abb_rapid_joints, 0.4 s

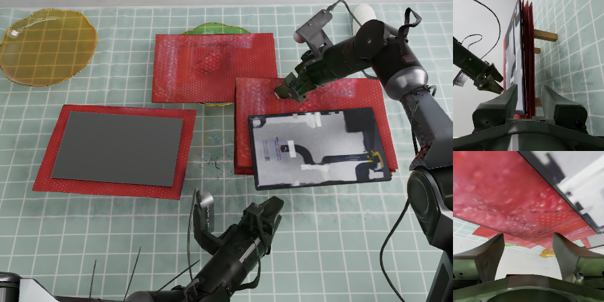R joints 10 119 -103 33 59 -51, 479 -109 149, 28 51 -81, -77 62 13, 68. L joints -81 93 -40 -64 -46 -64, 210 -64 150, 76 -57 -32, -37 3 -93, 31. Camera -8 1 813, 45 2 -89, 1 -100 -2
T_ROB_R: MoveAbsJ [10.1,119.4,-103.4,33.0,59.3,-51.0], vmax, fine, tool0;
T_ROB_R: g_MoveTo 67.9;
T_ROB_L: MoveAbsJ [-81.3,93.3,-39.7,-63.9,-46.2,-64.2], vmax, fine, tool0;
T_ROB_L: g_MoveTo 30.8;

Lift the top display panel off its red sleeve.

T_ROB_R: MoveAbsJ [10.0,118.6,-104.6,33.1,59.9,-51.0], vmax, fine, tool0;
T_ROB_R: g_MoveTo 68.2;
T_ROB_L: MoveAbsJ [-80.0,97.4,-38.8,-58.9,-53.3,-71.0], vmax, fine, tool0;
T_ROB_L: g_MoveTo 31.1;
